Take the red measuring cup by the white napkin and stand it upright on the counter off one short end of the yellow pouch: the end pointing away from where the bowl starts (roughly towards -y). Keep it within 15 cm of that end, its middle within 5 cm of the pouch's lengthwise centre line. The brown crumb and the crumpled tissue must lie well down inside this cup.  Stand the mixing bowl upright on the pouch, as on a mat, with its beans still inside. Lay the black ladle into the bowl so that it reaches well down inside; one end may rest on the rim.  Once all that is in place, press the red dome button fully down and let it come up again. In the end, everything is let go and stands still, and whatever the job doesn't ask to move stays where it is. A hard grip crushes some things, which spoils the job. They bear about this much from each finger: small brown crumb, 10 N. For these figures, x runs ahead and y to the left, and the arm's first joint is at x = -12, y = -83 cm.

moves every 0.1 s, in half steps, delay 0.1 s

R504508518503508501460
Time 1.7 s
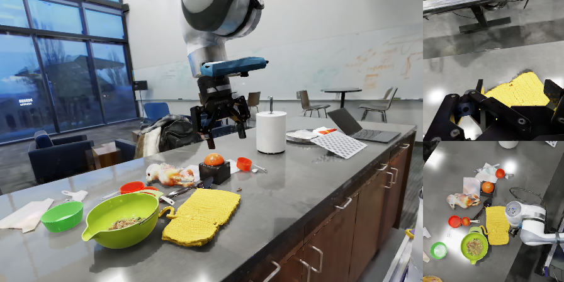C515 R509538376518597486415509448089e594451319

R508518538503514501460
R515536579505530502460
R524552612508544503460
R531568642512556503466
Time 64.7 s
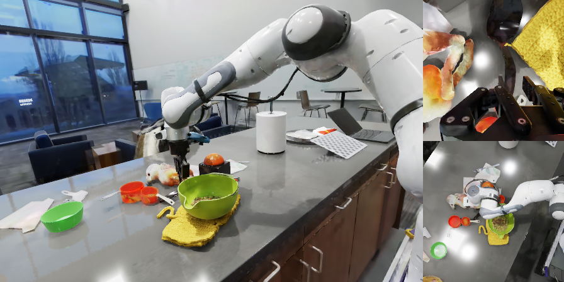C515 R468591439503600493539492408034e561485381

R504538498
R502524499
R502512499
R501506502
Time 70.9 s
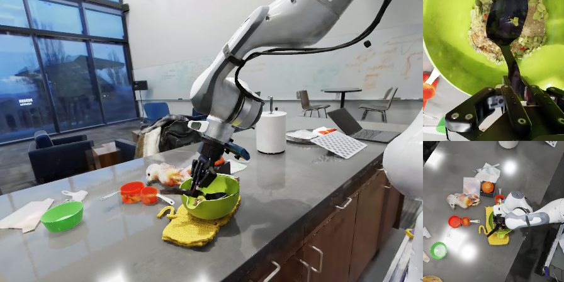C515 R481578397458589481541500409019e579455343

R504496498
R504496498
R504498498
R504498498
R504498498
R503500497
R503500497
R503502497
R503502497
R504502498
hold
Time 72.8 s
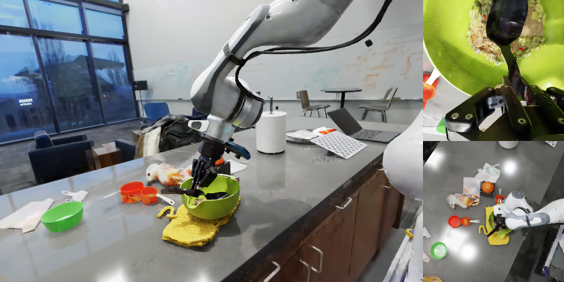C515 R482578397458589481540499409023e579454342

R500500500500500500507
hold
hold
hold
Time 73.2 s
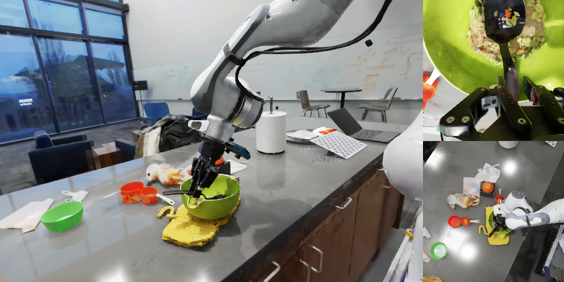C515 R482578397458589481540499409035e579454342

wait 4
R505486502
R511472506
R516448511
R518426516
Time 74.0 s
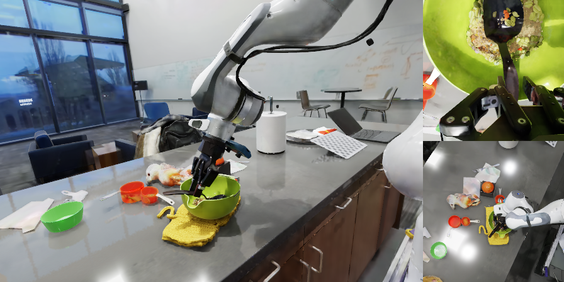C515 R483577397459589480541499409035e579454340

R520422544503500497466
R519426568506500493466
R523452610509500485470
R524476642510500478479
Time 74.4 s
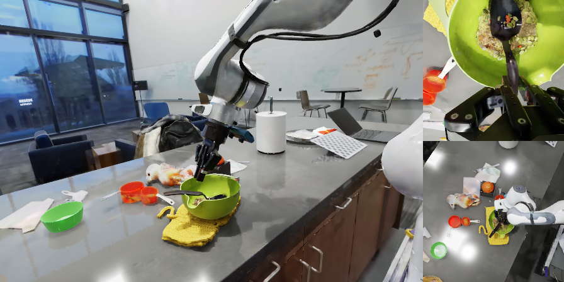C515 R486567403461591483540500408016e580453335

R522496666509500476489
R512506679506500475500
R506514686505498476500
R502518692505498476500
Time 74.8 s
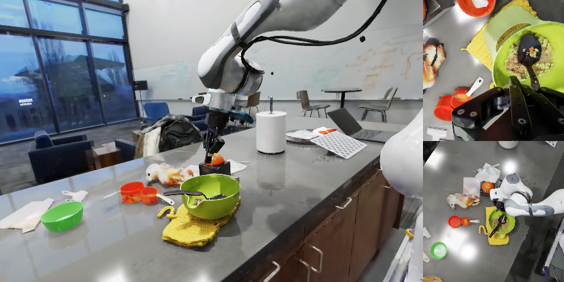C515 R494563424476597491540502408000e581455345

R500520691505500478500
R497522690506500475500
R494524678507500477500
R492524668507500477500
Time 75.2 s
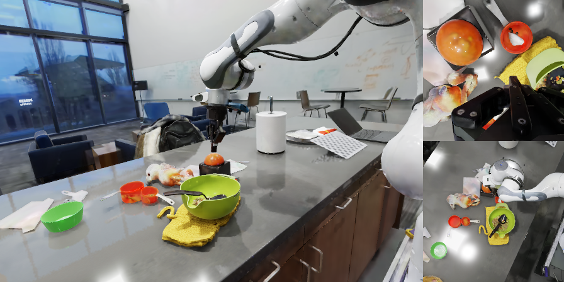C515 R499562450489599497540501408000e581463364

R487526637505500482500
R484528610502500486500
R480530573500498491500
R479530547
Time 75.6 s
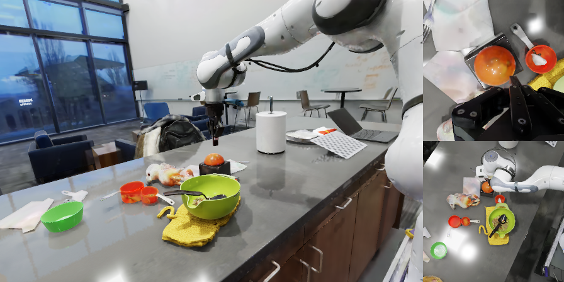C515 R500561468498600500539501408000e577472376

R482530528
R485528520
R488528516
R489526514
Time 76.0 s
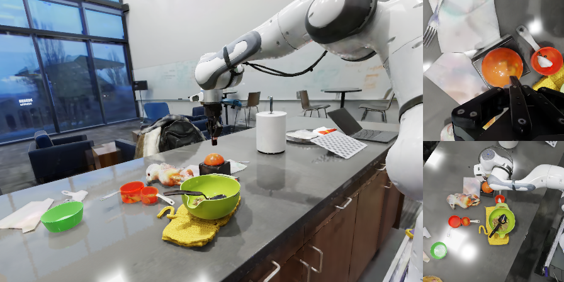C515 R499562471499600500540500408000e575475379

R491520509
R494510507
hold
R503494501
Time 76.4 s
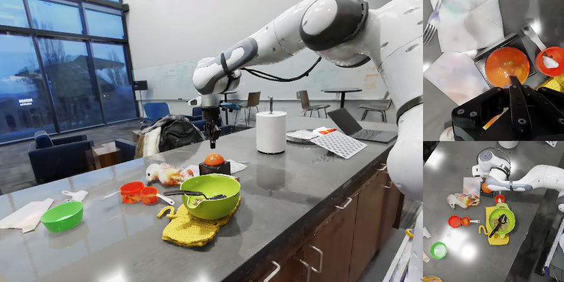C515 R498566473500600499540500408000e573478381

R504494498
R503496497
R504498494
R504498494
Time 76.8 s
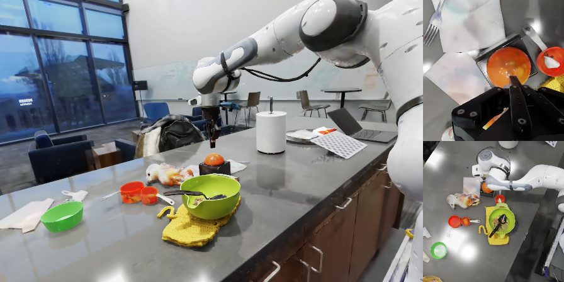C515 R498565473500600500540500408000e573478382

R504498494
R504498494
R504498494
R504498494
R504498494
R502500495
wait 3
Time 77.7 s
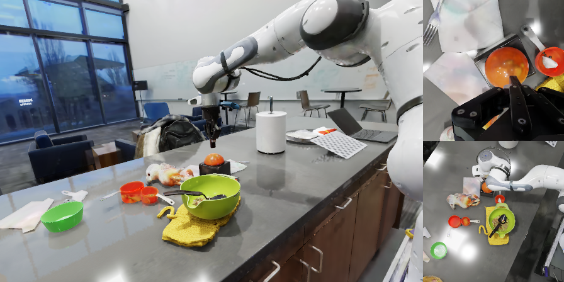C515 R498565472500600500541500409000e573478381

hold
hold
hold
hold
hold
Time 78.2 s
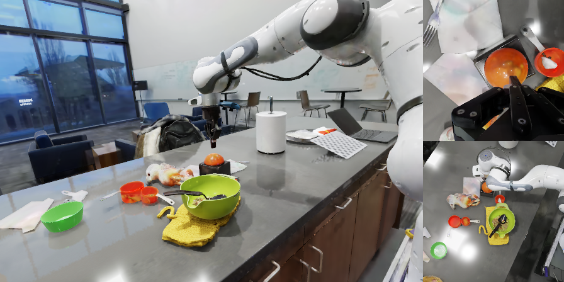C515 R498565472500600500540499408000e573478381

hold
R496512502
R495524502
R495532502
R495538504
R496534506
R497530508
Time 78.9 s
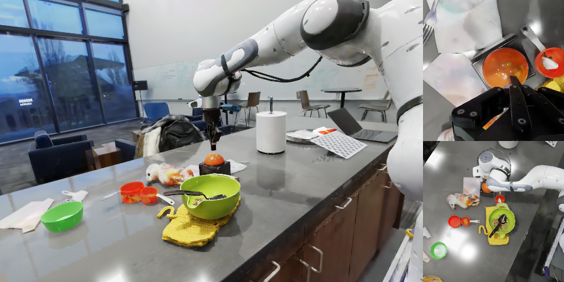C515 R498568471500600499540499409000e573478381

R497526508
R497522508
R497522508
R497522508
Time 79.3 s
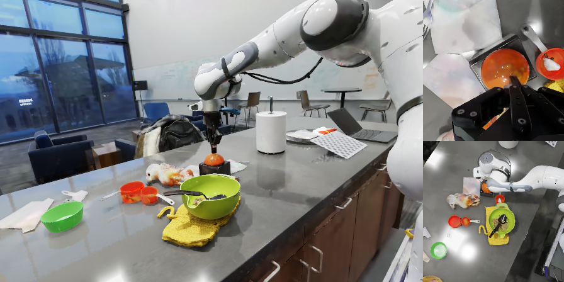C515 R499571471500600499540499408000e574478381

R497522508
R497524508
R497520508
R497520508
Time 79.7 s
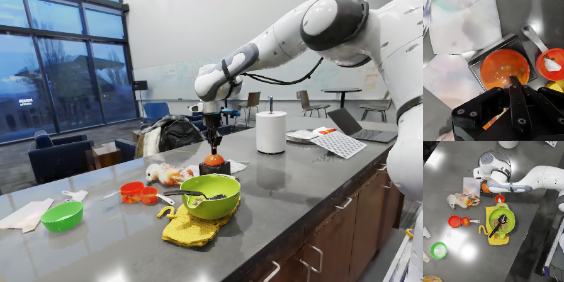C515 R499572471500600499540499408000e574478382

R497518508
R497518508
R497516508
R497516508
R497514508
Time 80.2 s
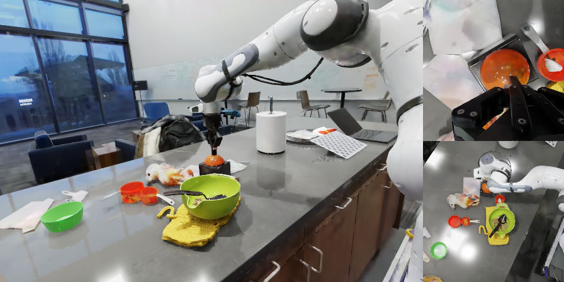C515 R499573471500600499540500408000e574478382

R496514506
R498514505
R498514505
R498514505
R498514505
R497514503
R497514503
R497514503
R497514503
R497504503
R497494503
R497478503
R497462503
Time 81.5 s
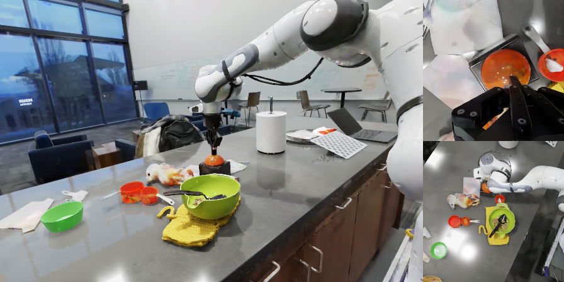C515 R499573471500600500540500408000e574478382

R497430503500500500540
R500402500499500498540
R502394495497500499540
R500396491497500499540
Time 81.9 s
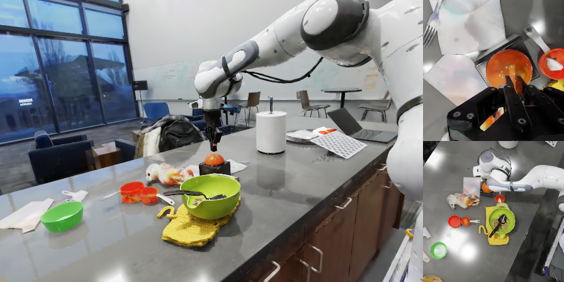C515 R498567473499600501539501408018e574478381

R499422487496498500540
R497450484496498500540
R497468484494498501540
R496478482494498501538
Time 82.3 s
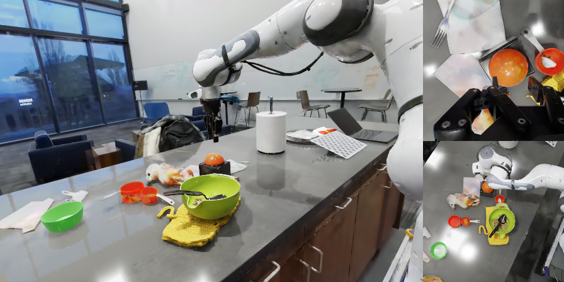C515 R499558474500600503539502408055e574476380

R497478484494498501529
R497478484494498501519
R496478486494498501510
R496482491
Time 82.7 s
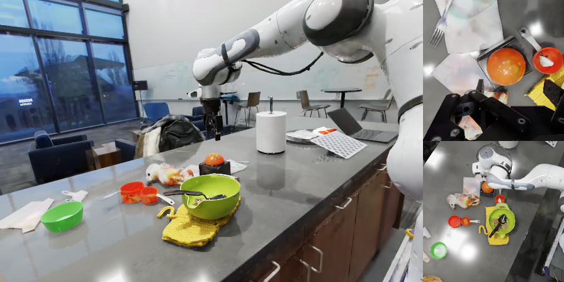C515 R499558473500600501539501408088e574476380

R498488495
R499496498
hold
hold
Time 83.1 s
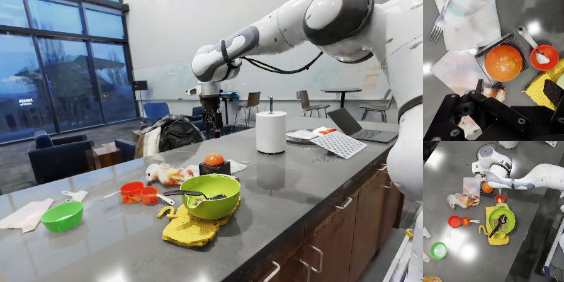C515 R498555472500600499540499408088e574476379

hold
hold
hold
hold
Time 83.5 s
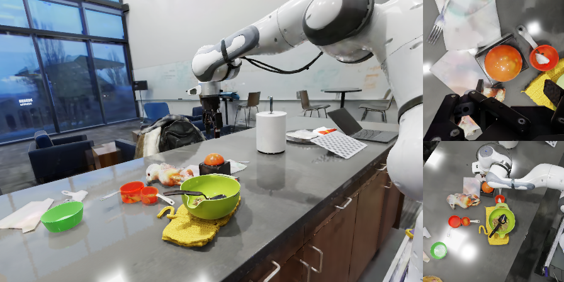C515 R498555472500600499540499408088e574476379

hold
hold
hold
hold
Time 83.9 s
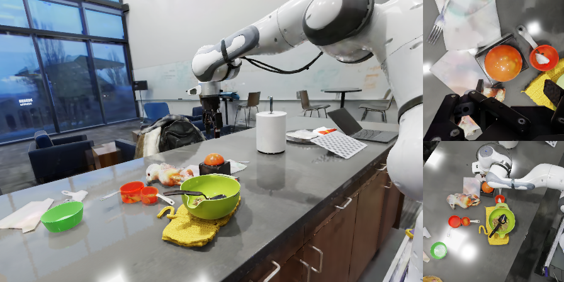C515 R498555472500600499540499408088e574476379

hold
hold
hold
hold
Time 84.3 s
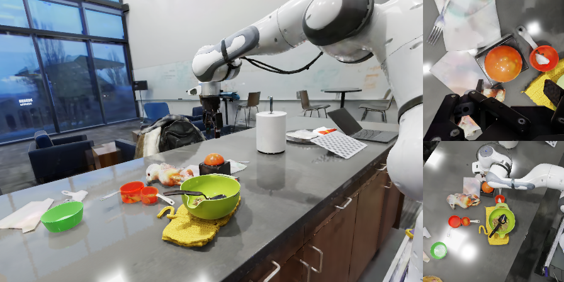C515 R499556472500600499540499408088e574476379

done
